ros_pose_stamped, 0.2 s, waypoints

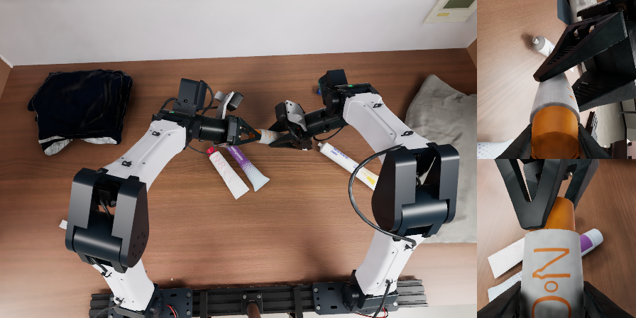R 387 -71 135, -5 86 -50, 100 2 -6, 37. L 382 -18 152, -1 -91 -42, -32 -39 86, 28. Camera 72 27 796, 36 -1 -93, -4 -100 -1
right_pose: {position: {x: 0.3868, y: -0.0707, z: 0.1352}, orientation: {x: -0.615, y: -0.610, z: -0.330, w: 0.375}}
right_gripper: {position: 0.0371}
left_pose: {position: {x: 0.3817, y: -0.0183, z: 0.1519}, orientation: {x: 0.829, y: -0.142, z: 0.083, w: 0.534}}
left_gripper: {position: 0.0280}

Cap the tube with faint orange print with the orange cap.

right_pose: {position: {x: 0.3842, y: -0.0627, z: 0.1416}, orientation: {x: -0.608, y: -0.601, z: -0.335, w: 0.395}}
right_gripper: {position: 0.0179}
left_pose: {position: {x: 0.3818, y: -0.0180, z: 0.1517}, orientation: {x: 0.825, y: -0.165, z: 0.095, w: 0.532}}
left_gripper: {position: 0.0170}
